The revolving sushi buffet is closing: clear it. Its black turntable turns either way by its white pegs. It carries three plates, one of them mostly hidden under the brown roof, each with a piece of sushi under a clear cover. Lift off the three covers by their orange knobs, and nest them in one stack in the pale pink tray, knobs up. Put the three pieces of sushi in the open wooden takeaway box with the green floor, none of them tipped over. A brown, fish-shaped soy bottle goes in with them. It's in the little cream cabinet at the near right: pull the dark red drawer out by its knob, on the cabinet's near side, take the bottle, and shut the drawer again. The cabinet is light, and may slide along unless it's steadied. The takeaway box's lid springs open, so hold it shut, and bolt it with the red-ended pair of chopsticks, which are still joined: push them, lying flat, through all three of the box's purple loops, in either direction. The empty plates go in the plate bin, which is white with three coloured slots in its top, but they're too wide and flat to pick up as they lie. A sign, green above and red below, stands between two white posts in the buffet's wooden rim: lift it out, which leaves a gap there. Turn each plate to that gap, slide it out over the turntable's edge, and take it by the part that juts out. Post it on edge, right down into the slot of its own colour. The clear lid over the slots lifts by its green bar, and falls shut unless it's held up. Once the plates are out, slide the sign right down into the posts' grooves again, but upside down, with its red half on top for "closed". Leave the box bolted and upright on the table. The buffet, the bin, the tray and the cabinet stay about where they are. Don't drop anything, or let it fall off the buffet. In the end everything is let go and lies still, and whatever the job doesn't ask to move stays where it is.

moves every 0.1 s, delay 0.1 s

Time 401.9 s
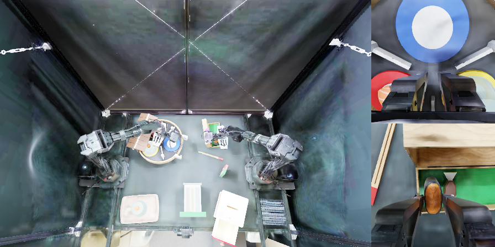C565 R549801357485599507507508401024 L458786355501600500529500596013

R500508499 L499511500
R500507499 L500510500
R500506499 L499510500
R500505499 L499510500
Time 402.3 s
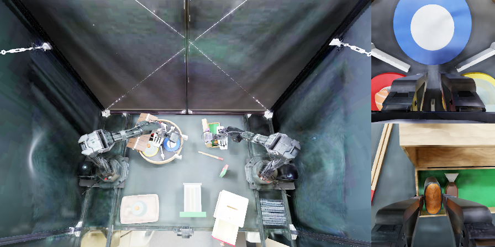C565 R549804357485599507507508401024 L458788355501600500529499596013

R500500500 L500500500
R500500500 L500500500500500500500
L500500500
hold
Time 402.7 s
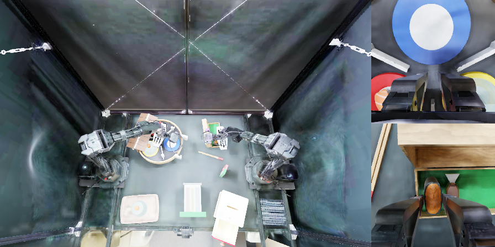C565 R549804357485599506508508401024 L458787355501600500529499596013

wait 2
L504500499
L507499498
R500499500500500500514 L514499497
R500499500500500500509 L521498495
R500497501500500500505 L526498494
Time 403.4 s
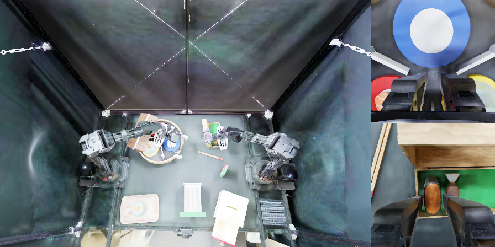C565 R549804357485599506508507401033 L461787354500600500529500596013

R499495500 L528498493
R499486501 L528498493
R498477502 L526499493
R498464501503499503500 L520499496
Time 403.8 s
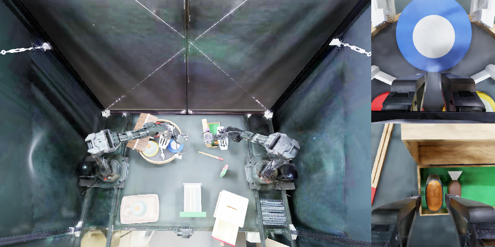C565 R550802356487599505508506400032 L469787352500600500529500596013

R499456499505498504500 L515498497
R499463499504498504500 L510498498
R496463495507494506500 L507498499
R495460491510491508500 L506497500
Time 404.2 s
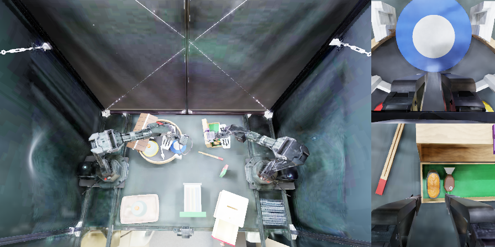C565 R551789356481598510511512401032 L471787351500600500529500596013

R495469492508492506500 L505497500
R490480487508489506500 L503490499
R485486484510485507500 L502483498500500498500
R477486482513482510500 L499473492499499494500
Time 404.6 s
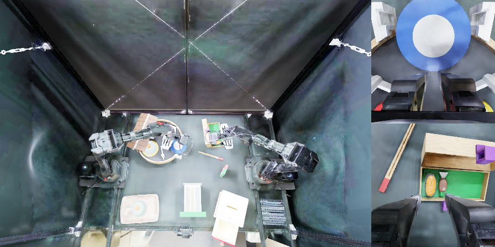C565 R547782352471594517523524406032 L471785351500600500529500596013

R474488483514482511500 L496464487499498490500
R473491483513482511500 L491465479498496487488
R473491483513482511500 L487471473496495485488
R473493485514483512500 L487477468496495483500
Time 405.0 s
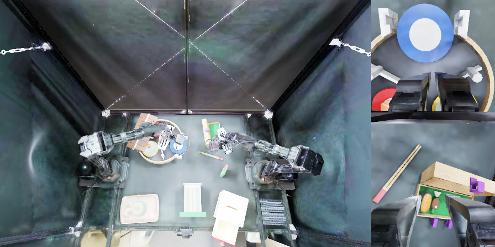C565 R538779348456586524538542418032 L468774344516599497524499597000

R472494488515484513500 L487481466496495482500
R471496491515486513500 L488489463495495482500
R470498494515486514500 L488495461495496483500
R469500496515487514500 L488500461495497484500
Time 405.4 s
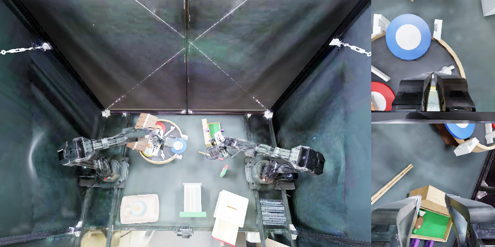C565 R530777346440575530542561433032 L463769333535594494518499598000

R470502496515488514500 L488502460494497484500
R470503495516488514500 L488504460494498485500
R470503495516488514500 L488504460494498485500
R471503496515490515500 L491506460493499486500
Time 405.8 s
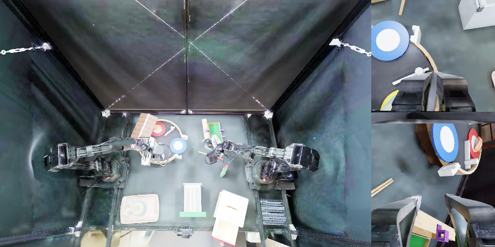C565 R520777347425557533539579453032 L458769320552585490516501599000

R471502495514491516500 L495506460493500487500
R472502494515490516500 L503508461493500488500
R472501494515490516500 L510508461493501489500
R475504493515491516500 L515508462494501490500
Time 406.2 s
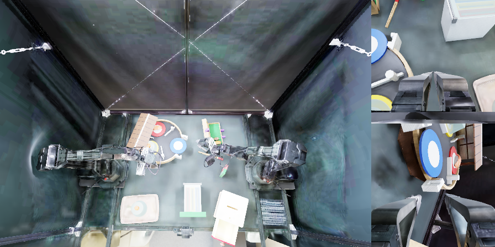C565 R509778348412533534525594475032 L459770305567572483517507598000

R477506491515491517500 L518509462494501491500
R480510488514492517500 L518512462495500492500
R482512487513492518500 L519512463496499493500
R486512487511493516500 L519512463497500493500
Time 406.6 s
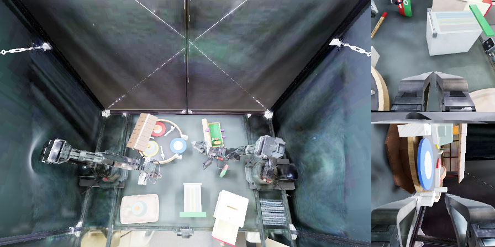C565 R504782346406513531511599492032 L464771293574563479518511598000

R489510488508494513500 L519512464498500493500
R493506490504496508500 L519513464499499494500
R494503491502497505500 L519512464499498494500
R496500492501498503500 L520511463500497494500
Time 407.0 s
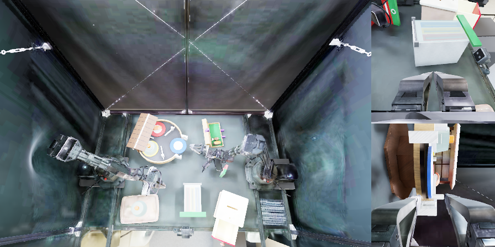C565 R502786345404501528502600500032 L470775281580557478518512598000

R497498493500498502500 L522506462500496493500
R497496494 L522507462501495492500
R497496494 L522506462501495492500
R497496494 L519511463502494492500
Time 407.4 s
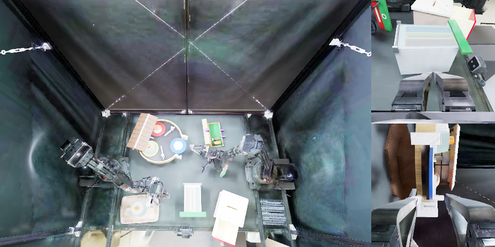C565 R501786345404501528501600501032 L477778267586549484513510599000

R498497494 L517514466503494492500
R498497494 L511510476502496494500
R499498497 L508510480503496494500
R499498498 L508512482503495494500
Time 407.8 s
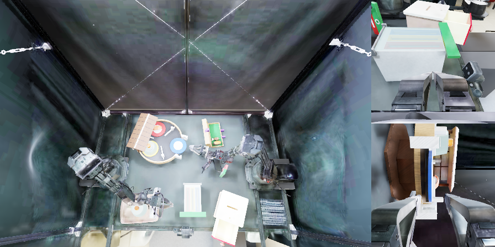C565 R501786343404500527500600500032 L480782260589544490508507599000

L507513481504495494500
L505511483503497495500
L505508487502498495500
L505507489502498496500
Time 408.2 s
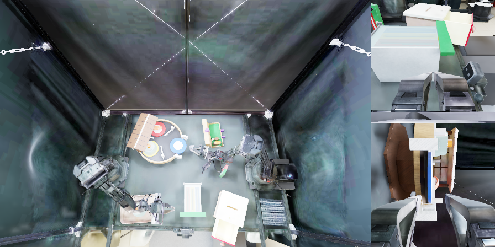C565 R501785343404500526500600500032 L482786255592539496503502600000

L504506489502498497500
L503505489502499497500
L503504490502499497500
L502505491502499497500
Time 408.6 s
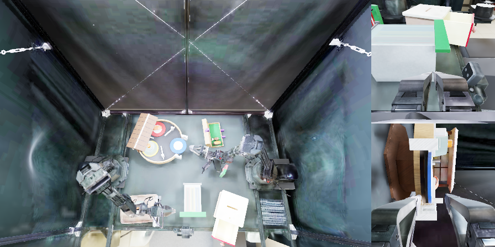C565 R501785343404500526500600500032 L483789253593536500500500600000

L502504491502499497500
L502502492
L502500494
L502499496
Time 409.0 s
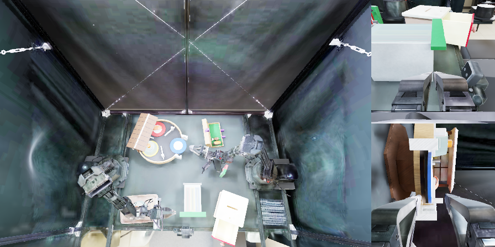C565 R501785343404500526500600500032 L483789251594535501499500600000

L501500497
L501500497
L501499496
L501499497
L500499498
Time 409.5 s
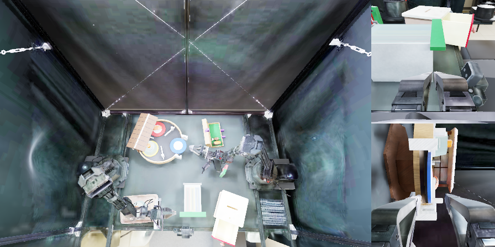C565 R501785343404500526500600500032 L483789251594534501499499600000

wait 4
R497500501
R494501501
R488501503
R483502503
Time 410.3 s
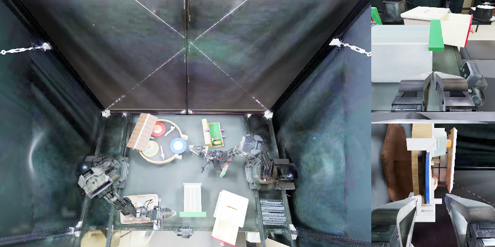C565 R499784344403499526499600500032 L483789251594534501499499600000

R481503504
R480507504
R484509503
R488508503
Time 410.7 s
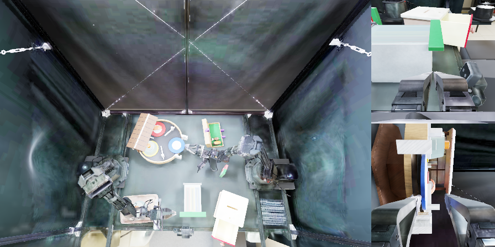C565 R492783345403498526498600501032 L483789251594534501500499600000

R493507502
R497508502
R499508501500500499468 L504501500
R499508501499500499468 L509500500
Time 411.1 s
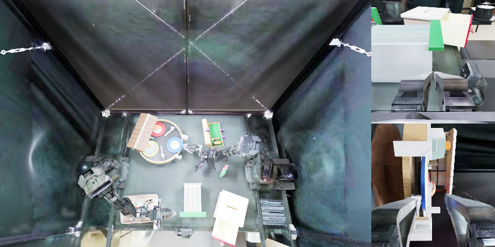C565 R491784345403498526498600501019 L483789250594534501500499600000

R500507500500500499482 L517500501
R500507501 L525498502
R500501501 L526490503499499499500
R500495501 L524481503499499498500
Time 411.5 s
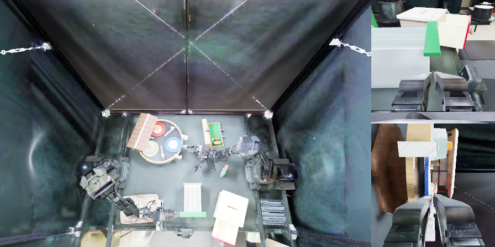C565 R491785345403499526499600501000 L489789249594534500501499600000

R503482499 L516464503499499496500
R505469497500500500500 L510448504499499493500
R512468491499499498500 L506444508498499492500
R517473485497498495500 L505446512497498492500
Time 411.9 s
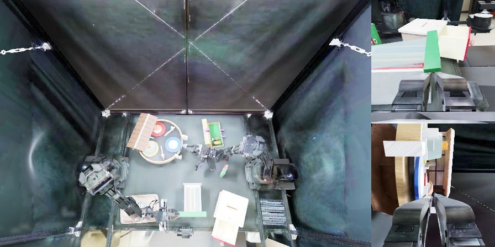C565 R492777344403501526501600500000 L492774250596528499501498600000

R517481485497498495500 L504458512497498493500
R522486482496497491500 L504462519498498494500
R527488478495497486500 L502462523500499494500
R521492483496498489500 L502472520500499495500
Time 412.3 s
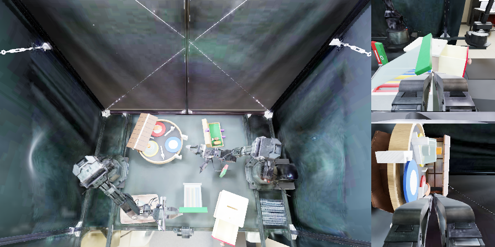C565 R499771338403513522512599495000 L493762254598521499501499600000

R523493481496498487500 L502474523499499495500
R527494478495498484500 L501473526500499495500
R532491474494497480500 L502469534500498494500
R533491473494497479500 L502470537500498493500
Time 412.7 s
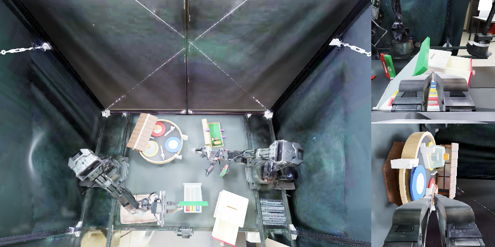C565 R506768331406529519528596490000 L493754260599516499501499600000

R535493474496498478500 L501475535500499494500
R535493474497498478500 L501481532500499495500
R534493473497498478500 L500488524500499497500
R531490474498498479500 L500494517
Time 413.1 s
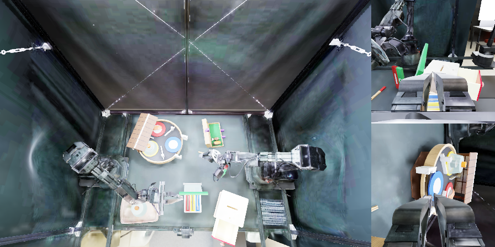C565 R518766322416553514552585486000 L493746269600509500500499600000

R530488476499499480500 L500498510
R530487475500498480500 L500500506
R528487475501498480500 L501501505
R526488473501497480500 L501501505
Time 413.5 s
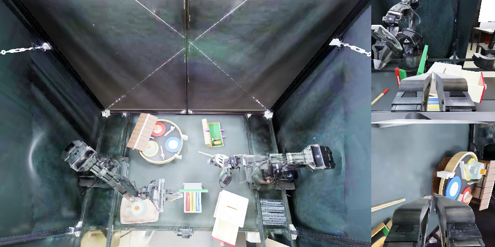C565 R529762313431572511571570486000 L493745270600509500500498600000

R520491469502496480500 L501501505
R514492466503494481500 L501501505
R508494462505493481500 L500502504
R505496461506493480500 L500501503
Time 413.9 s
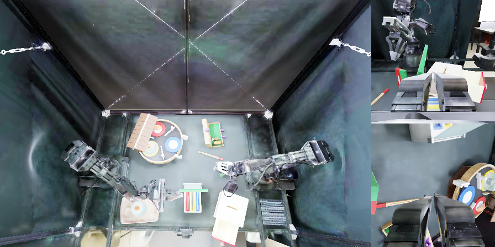C565 R536758301448585510585552493000 L493745271600509500500499600000

R503496460507494481500
R502496460508494482500
R503496460509495483500
R503496460510496484500
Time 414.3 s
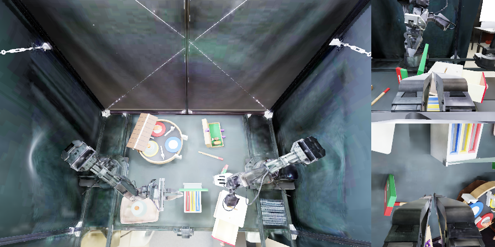C565 R537757287467593514594533503000 L493746272600509500500499600000

R502495460512496485500
R502495460513497485500
R496495462511499488500
R491494465509500491500
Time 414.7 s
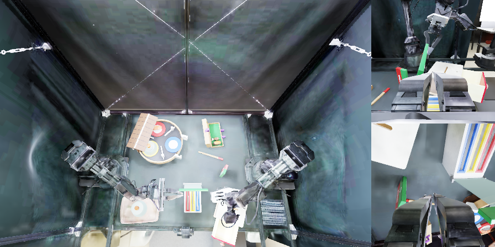C565 R538755273482595526598516509000 L493746272600509500500499600000

R482493470506501495500
R475493473503501497500
R469496481502503499500
R467499487501504499500
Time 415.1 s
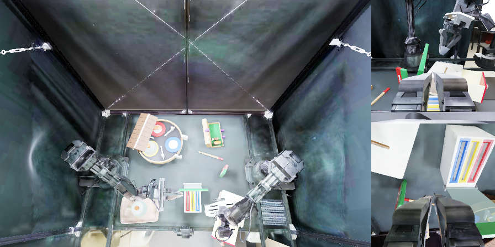C565 R529753262487594530599512507000 L493746272600509500500499600000

R477500494501503500500
R479502503501504500500
R481504506500504500500
R480506507500504499500
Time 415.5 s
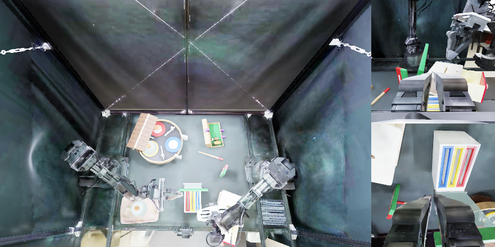C565 R523755261488594531599512504000 L493746272600509500500499600000

R483505507500503499500
R487505506
R491504505
R491503505500500500500
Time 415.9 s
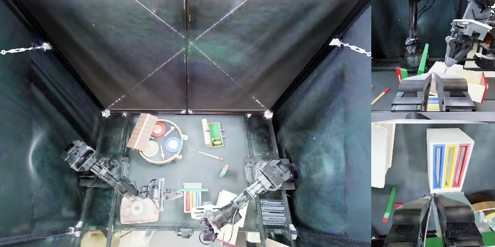C565 R518757262489594531599511501000 L493746272600509500500499600000

R492504505
R492504505
R492504506501501500500
R494501505
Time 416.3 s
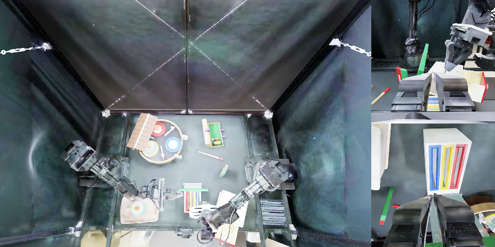C565 R516759262489594531599511500000 L493746272600509500500499600000

R496500504
R497497504
R497497503
R498497504
R498498504
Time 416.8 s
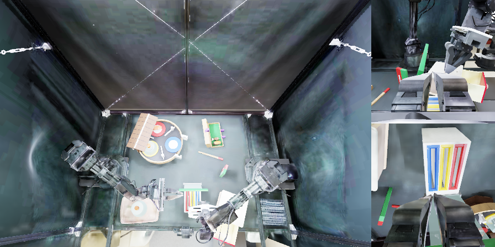C565 R515759263489594532599512500000 L493746272600509500500499600000

R499498504
R499498502
hold
hold
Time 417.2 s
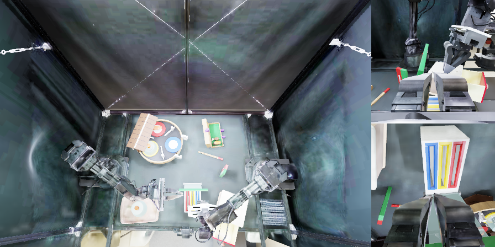C565 R515759263489594532599512499000 L493746272600509500500499600000

hold
R505499501500499500514
R511500501500497500512
R523499501500495499509
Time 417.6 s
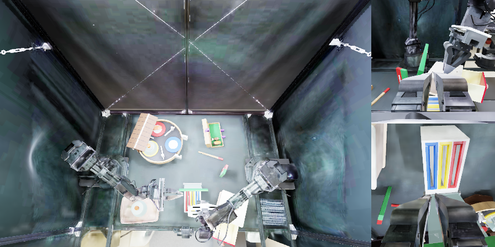C565 R516760264490594532599511500012 L493746272600509500500499600000

R533496502499493500500
R541496500499491500500
R546497499499490500500
R546498501499490500500
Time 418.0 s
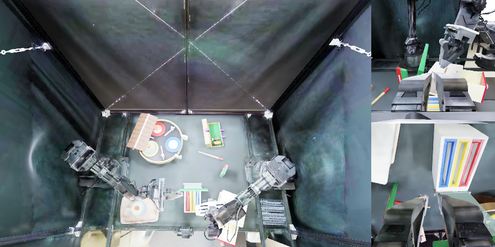C565 R529759266487594531599511509012 L493746272600509500500499600000

R545499503499491500500
R538501510499495500500
R531502515499499500500
R519504525497508501500
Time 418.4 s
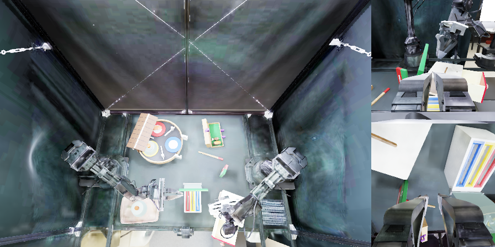C565 R539758268485594529598512515012 L493746272600509500500499600000

R511505533496514502500
R505506539495519503500
R503507541494522503500
R502507540494523504500
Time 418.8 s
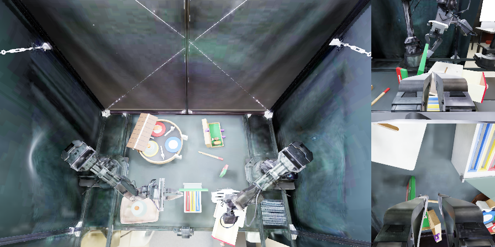C565 R541759280486595526599516494012 L493746272600509500500499600000

R502507539494523503500
R503507537495523503500
R503508536495523503500
R503508535495523504500
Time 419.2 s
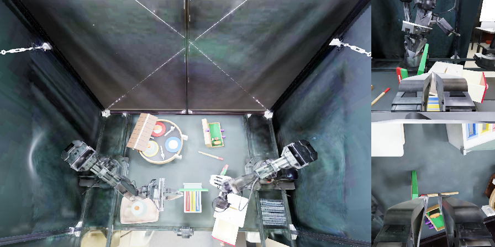C565 R541760293488596524592520466012 L493746272600509500500499600000

R502508535494523504500
R500508535495523504500
R498508533495523504500
R491508530495522504500
